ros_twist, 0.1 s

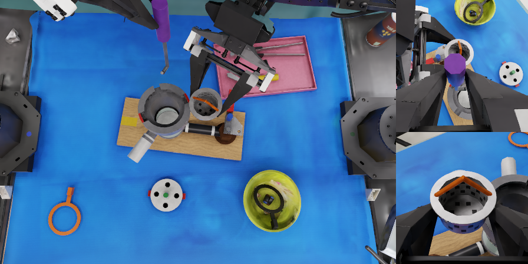R 19 -24 226, -76 43 -48, 49 87 0, 45. L 59 48 408, -38 -61 -70, -87 50 3, 16. Camera -129 7 668, 21 -3 -98, 1 -100 3

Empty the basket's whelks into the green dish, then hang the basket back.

right_twist: {linear: {x: 0.029, y: 0.050, z: 0.012}, angular: {x: 0.05, y: 0.09, z: 0.02}}
right_gripper: {position: 0.000}
left_twist: {linear: {x: 0.000, y: 0.000, z: 0.000}, angular: {x: 0.00, y: 0.00, z: 0.00}}
left_gripper: {position: 0.000}
